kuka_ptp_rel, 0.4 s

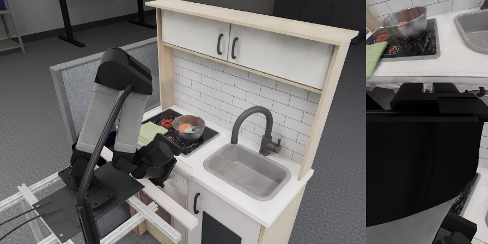R joints -40 114 8 57 -39 -23, 239 -78 -4, 80 15 -58, 6 -98 -18, 0. Camera -245 -619 682, 61 58 -54, 69 -73 0

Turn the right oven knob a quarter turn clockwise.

PTP_REL {A1 -4.46, A2 -11.78, A3 2.25, A4 -17.59, A5 -2.80, A6 -4.83}
